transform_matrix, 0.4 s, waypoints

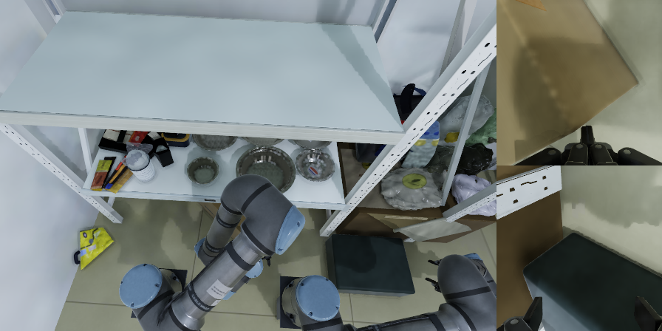R 199 -901 -291, 52 57 -64, -78 1 -63, 87. L 248 -31 -197, 49 12 -86, -85 -17 -50, 1. Camera -88 -47 1029, 52 2 -85, 6 -100 2
right matrix: 0.353 -0.776 0.522 0.199 -0.824 0.008 0.567 -0.901 -0.444 -0.630 -0.637 -0.291; gripper: 0.087
left matrix: 0.207 -0.847 0.490 0.248 -0.978 -0.172 0.117 -0.031 -0.015 -0.504 -0.864 -0.197; gripper: 0.001

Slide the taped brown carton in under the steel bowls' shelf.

right matrix: 0.352 -0.776 0.523 0.199 -0.824 0.008 0.567 -0.901 -0.445 -0.630 -0.636 -0.291; gripper: 0.088
left matrix: 0.126 -0.834 0.538 0.255 -0.990 -0.141 0.014 -0.064 0.064 -0.534 -0.843 -0.200; gripper: 0.000
